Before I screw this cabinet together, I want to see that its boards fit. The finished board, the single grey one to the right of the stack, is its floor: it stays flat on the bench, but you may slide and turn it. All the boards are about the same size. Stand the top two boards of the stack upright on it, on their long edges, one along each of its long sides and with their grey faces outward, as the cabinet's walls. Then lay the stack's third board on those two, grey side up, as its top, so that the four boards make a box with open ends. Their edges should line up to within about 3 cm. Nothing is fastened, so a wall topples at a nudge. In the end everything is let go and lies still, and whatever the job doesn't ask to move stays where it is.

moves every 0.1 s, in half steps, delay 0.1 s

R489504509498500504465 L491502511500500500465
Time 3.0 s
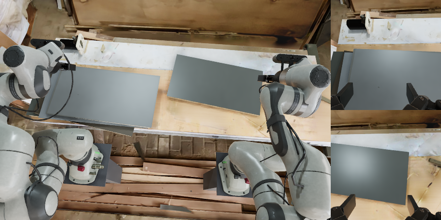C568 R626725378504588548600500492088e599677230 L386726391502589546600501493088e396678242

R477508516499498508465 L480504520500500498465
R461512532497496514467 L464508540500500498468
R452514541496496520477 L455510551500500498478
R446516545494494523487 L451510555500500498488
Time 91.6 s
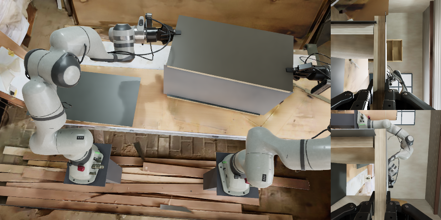C568 R651730393400499504501400499020e667681298 L524729447600499505499400499020e403670355

R500510500 L500510500
R500508498 L500510500
R500508498 L500512500
R500508498 L500512500
R500508498 L500512500
R500508498 L500510500
R500508498 L500510500
R500508498 L500510500
R500508498502500498533 L500512500500500502534
R502508498502500498533 L500512500500500502534
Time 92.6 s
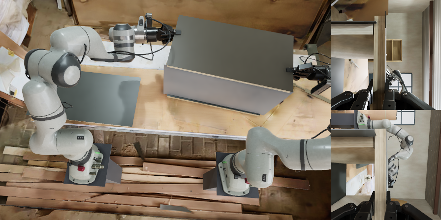C568 R651730393400499505501400499020e667681298 L524728447600498505499400499020e403671356

R502508498502500498533 L498510500500500502533
R500504500500498500525 L503500492500502500524
R514504497500498500516 L487500495500502500515
R531504493500498500506 L470502499500502500505
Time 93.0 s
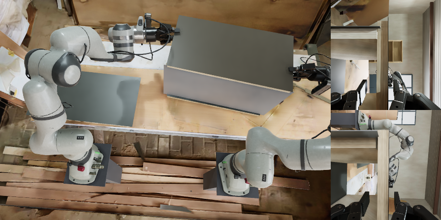C568 R652731392400499505500400498050e668682297 L523730448600499506499400499051e403671356

R547502489 L452502501
R545502490 L453500497
R536504495e508514517 L465500493
R516504498e500502516 L485500491
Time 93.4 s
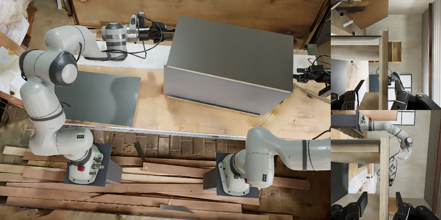C568 R663731390400499505501400498052e671686298 L512730451600498506498400499053e399670355

R512502501 L489502493
R512500499 L487502493
R520502494 L481502494
R516502496 L485502491
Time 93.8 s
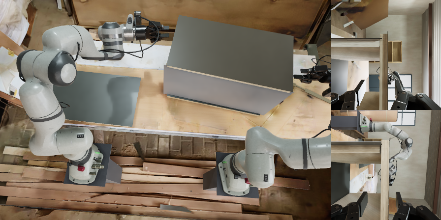C568 R666731389400499505501400498052e672688300 L509730451600498506498400499053e398669355

R510504499 L493502491
R508502499 L493502491
R510502499e497498512 L491500493
R510502499e497500514 L489502493
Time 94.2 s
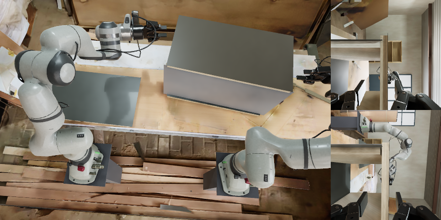C568 R669731388400499505501400498052e673690300 L505730452600498506498400499053e397669354

R504502502 L497502490
R496500502 L503502488
R494502501 L507502487
R494502503 L507500489
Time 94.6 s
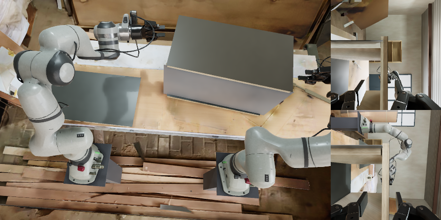C568 R670731388400499504501400498052e673690302 L504730452600498506498400499053e397669354

R494502503 L507502489
R496502502 L507502491
R496502502 L505502491
R496502502 L505502491
R496500502 L505502491
R496500502 L507502491
R496500502 L507502491
R496500502 L505500491
R496500502 L503500494
R496502500 L503500494
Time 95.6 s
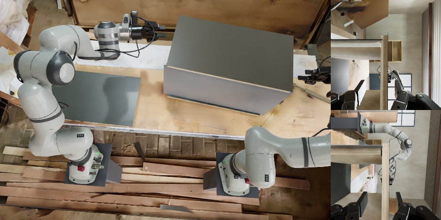C568 R670731388400499504501400498052e673690302 L505730452600498505499400499053e397669354

L503502494
L503502494
L503502494
L503500494
L503500494
L502500496
L502502496
L502502496
hold
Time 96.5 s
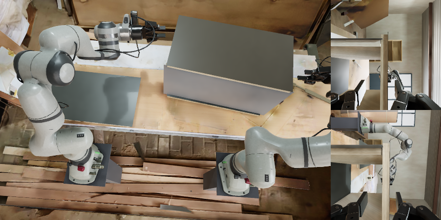C568 R670731388400499504501400498052e673690302 L505730451600499505499400499053e397669354

hold
hold
hold
hold
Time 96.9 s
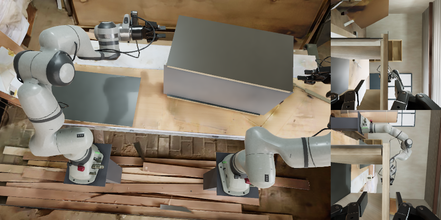C568 R670731388400499504501400498052e673690302 L505730451600499505499400499053e397669354

hold
hold
hold
hold
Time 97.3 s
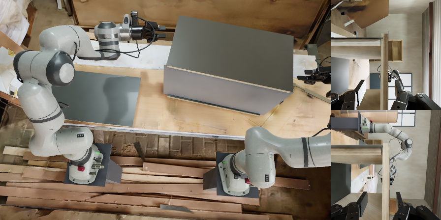C568 R670731388400499504501400498052e673690301 L505730451600499505499400499053e397669354

hold
hold
hold
hold
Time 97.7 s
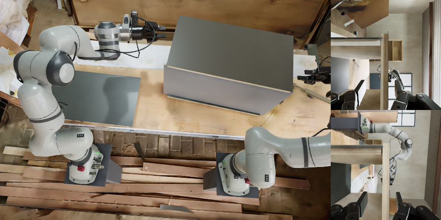C568 R670731388400499504501400498052e673690301 L505730451600499505499400499053e397669354

done
